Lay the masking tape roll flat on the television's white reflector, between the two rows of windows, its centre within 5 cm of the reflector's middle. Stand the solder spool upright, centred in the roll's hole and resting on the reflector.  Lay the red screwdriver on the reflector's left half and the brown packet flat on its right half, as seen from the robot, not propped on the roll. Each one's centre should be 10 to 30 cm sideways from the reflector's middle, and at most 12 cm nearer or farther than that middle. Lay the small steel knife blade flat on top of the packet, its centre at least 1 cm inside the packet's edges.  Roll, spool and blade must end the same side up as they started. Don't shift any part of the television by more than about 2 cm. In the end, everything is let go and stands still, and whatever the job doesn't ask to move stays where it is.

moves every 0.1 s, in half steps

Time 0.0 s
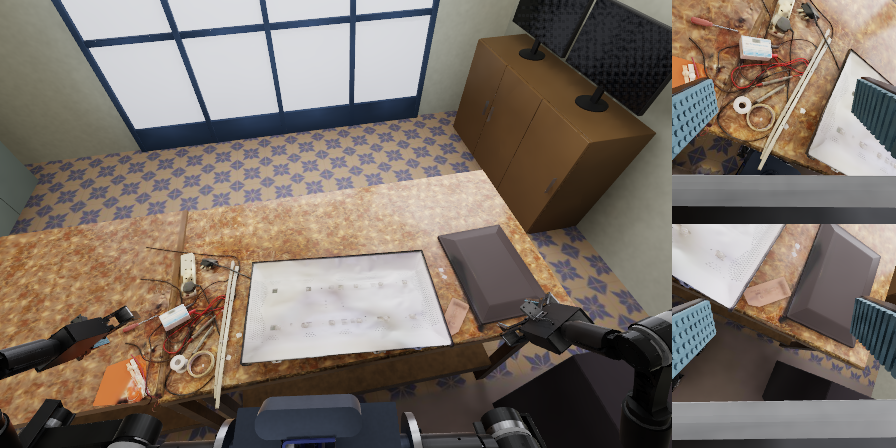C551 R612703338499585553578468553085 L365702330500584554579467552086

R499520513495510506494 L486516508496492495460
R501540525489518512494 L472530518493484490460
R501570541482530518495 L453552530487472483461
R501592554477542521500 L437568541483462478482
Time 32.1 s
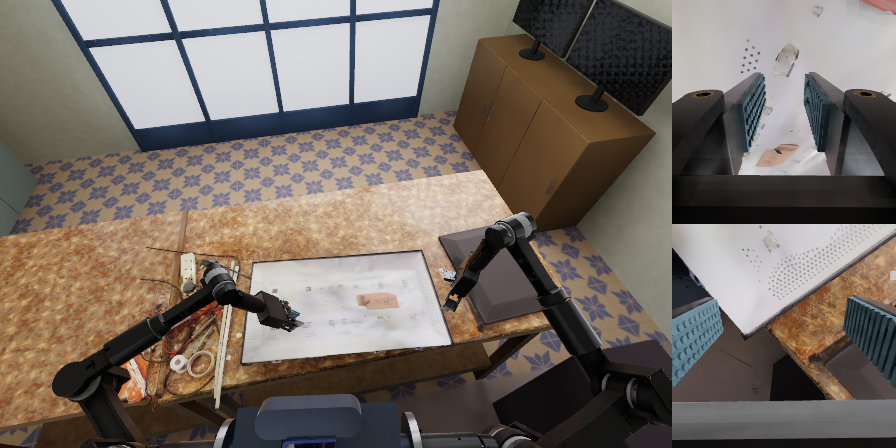C551 R588746369492600505547499588079 L463773362540590518458501591028

L380494460499510504500
L382496459499512504500
L382496459499512504500
L382496459499510504500
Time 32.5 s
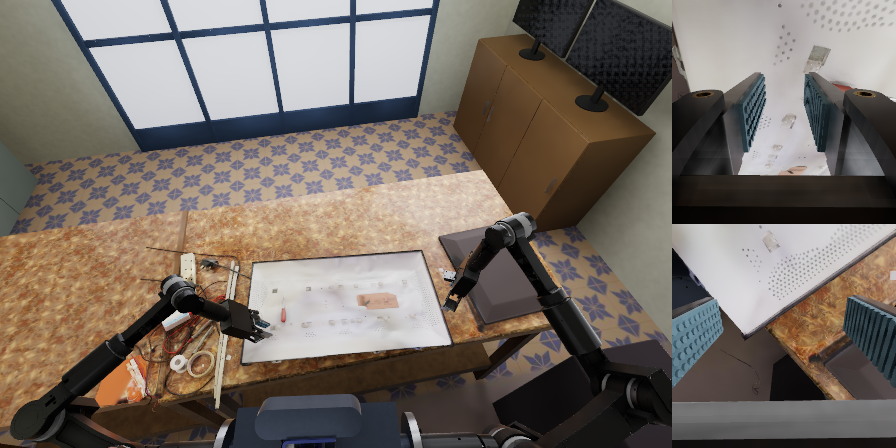C551 R588746369492600505547499588079 L437772353539591513468499595028

L380496460499510504500
L382496459499512504500
L382496457499512502500
L383496457497510503500
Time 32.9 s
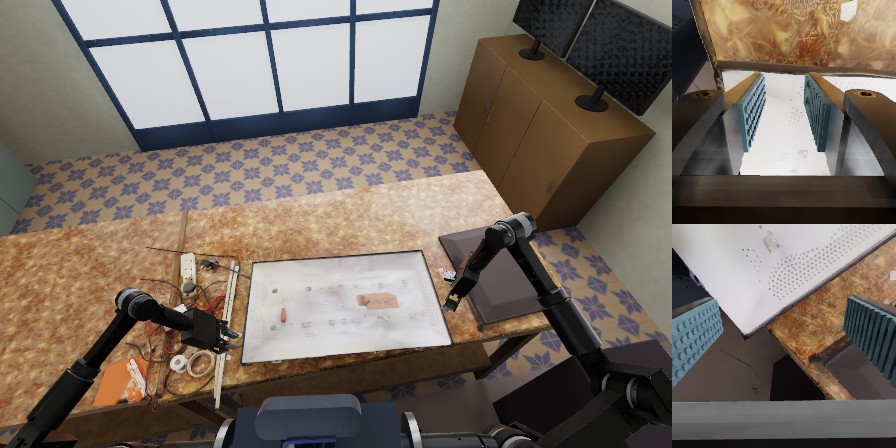C551 R588746369492600505547499588079 L412772343537593509479499598028

L382494457499510502500
L385494456499512502500
L383498457499512502500
L385498456499512502500
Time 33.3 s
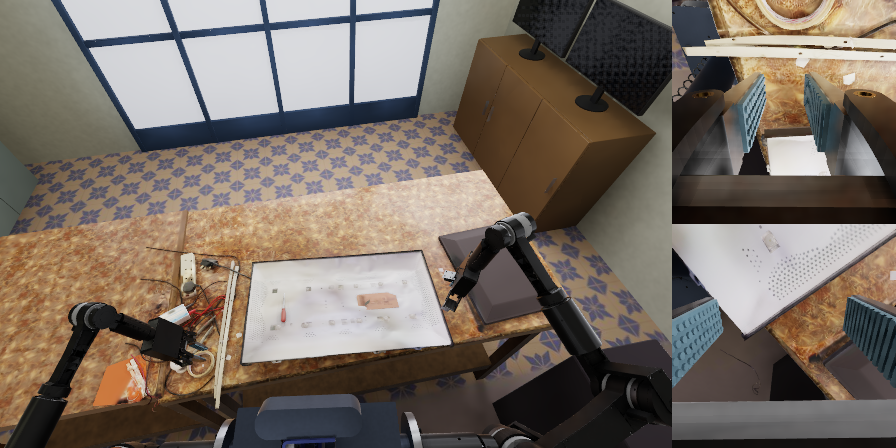C551 R588746369492600505547499588079 L388771333536593504491500600028

L401526460499510502500
L416556460497510503500
L461568474499506502500
L501572489
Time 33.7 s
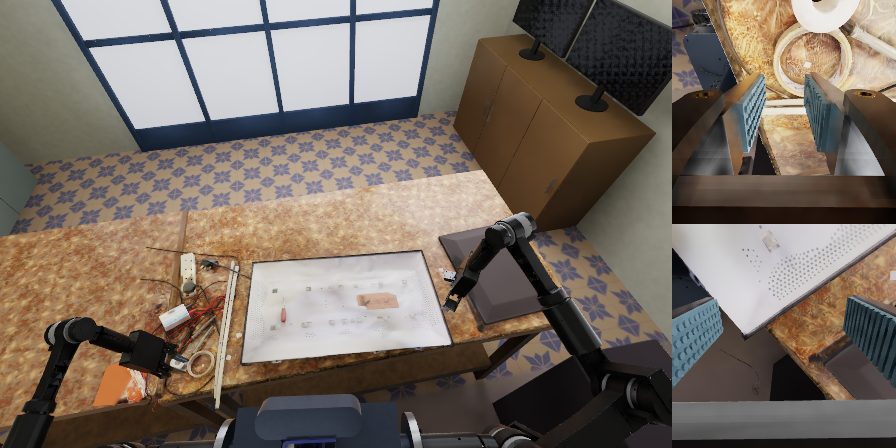C551 R588746369492600505547499588079 L374782327534594502497499600028

L511556495
L510536499
L506518498
hold
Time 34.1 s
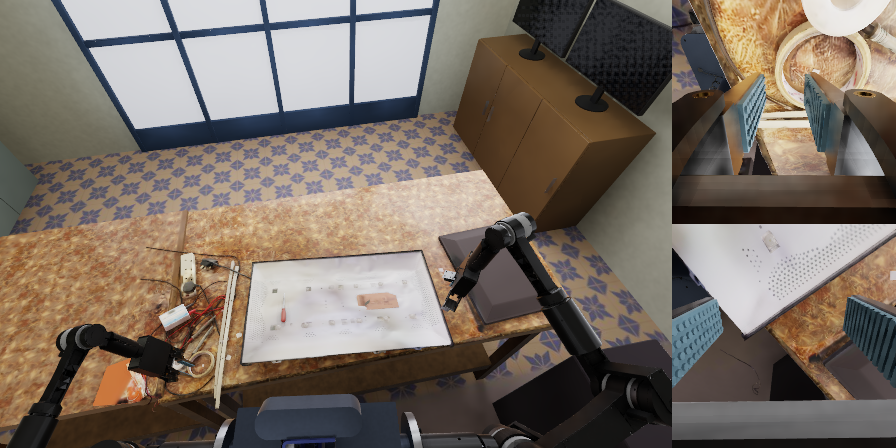C551 R588746369492600505547499588079 L376789327534594501496500600028

hold
hold
L505518496
L510538491
L510540491
